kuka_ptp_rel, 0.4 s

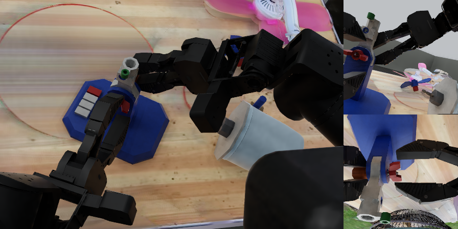R joints -35 -33 42 -98 39 -18 57, 508 30 113, 36 63 -69, 36 59 72, 21. L joints 102 126 49 -124 9 30 59, 439 64 111, 86 -51 0, -16 -27 -95, 57. Camera 4 201 850, 48 -26 -84, -16 -96 21

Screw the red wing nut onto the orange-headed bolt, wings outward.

R: GRIP(9.8)
L: PTP_REL {A1 9.04, A2 -0.72, A3 5.78, A4 13.35, A5 13.03, A6 -42.07, A7 -0.60}
L: GRIP(58.4)
